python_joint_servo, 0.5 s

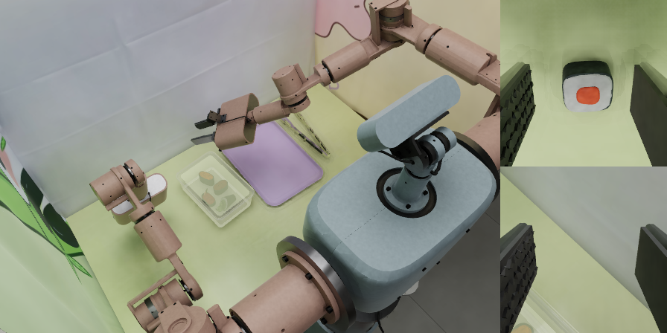R joints -3 91 -19 -73 34 33 67, 595 29 168, 63 55 -55, 70 -71 9, 46. L joints 42 95 86 73 7 -106 2, 535 273 42, 25 0 -97, 0 100 0, 45. Camera -147 418 1180, 45 -35 -82, -61 -79 0
right.servo_j([-0.060, 1.596, -0.339, -1.280, 0.595, 0.572, 1.172])
right.gripper.move(0.046)
left.servo_j([0.741, 1.666, 1.505, 1.273, 0.121, -1.846, 0.040])
left.gripper.move(0.045)

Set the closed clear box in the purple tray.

right.servo_j([0.051, 1.549, -0.719, -1.311, 0.544, 0.162, 0.878])
left.gripper.move(0.046)
